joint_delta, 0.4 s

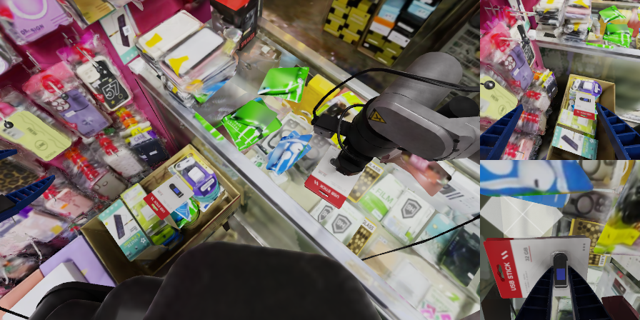R joints -117 -76 97 -103 70 -81 79, 382 -236 25, 6 -3 -100, 86 -50 7, 19. L joints 47 57 92 -123 -56 -81 -65, 238 411 164, 74 -33 -59, -40 -92 1, 102. Camera 128 -6 587, 38 5 -92, 12 -99 0

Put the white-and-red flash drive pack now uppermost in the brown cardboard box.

R456492477534462432479481 L500500500500500500500501
